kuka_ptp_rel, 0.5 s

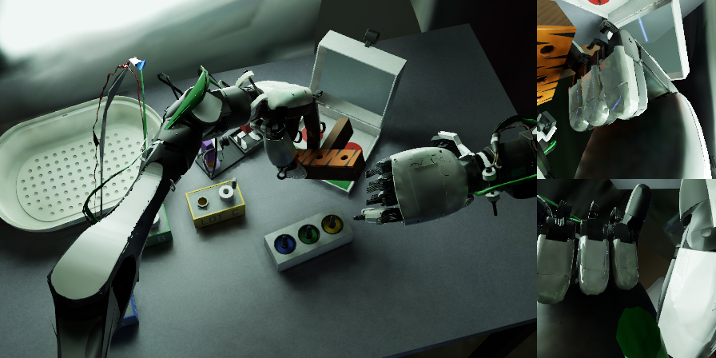R joints -36 -32 45 -62 58 -42, 320 -133 174, -19 38 -91, -13 -92 -36, 31, tips 42 101 68, 45 45 74, 24 75 5, 38 73 -10, 51 70 -25. L joints 14 -98 107 124 -33 -81, 469 -77 119, -70 -50 -52, 66 -72 -20, 37, tips 34 -100 76, 37 -37 79, 22 -73 12, 37 -72 -1, 51 -71 -14. Camera -18 164 1008, 46 -17 -87, -35 -94 0

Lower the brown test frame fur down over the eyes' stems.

R: PTP_REL {A1 -8.45, A2 -0.85, A3 -3.05, A4 9.71, A5 9.74, A6 -29.61}
R: GRIP(47.2)
R: SET_thumb({thumb_x -0.3, thumb_y 2.9, thumb_z 0.6})
R: SET_index({index_x -0.1, index_y -3.1, index_z 0.9})
L: PTP_REL {A1 1.79, A2 5.16, A3 -1.00, A4 -9.04, A5 -8.64, A6 -9.35}
L: GRIP(18.6)
